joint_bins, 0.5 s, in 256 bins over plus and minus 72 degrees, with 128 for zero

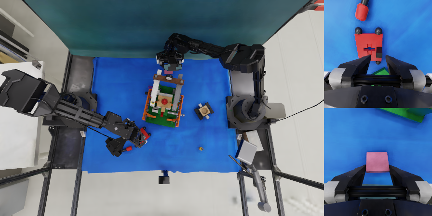R joints -35 39 -18 9 71 -132, 271 -36 42, -12 4 -99, -9 99 5, 52. L joints -21 13 26 -1 50 118, -130 136 54, 0 -1 -100, 75 66 0, 34. Camera -147 15 801, 21 -2 -98, 2 -100 2

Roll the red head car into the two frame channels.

128 128 128 128 128 128 42 128 130 129 128 124 128 135
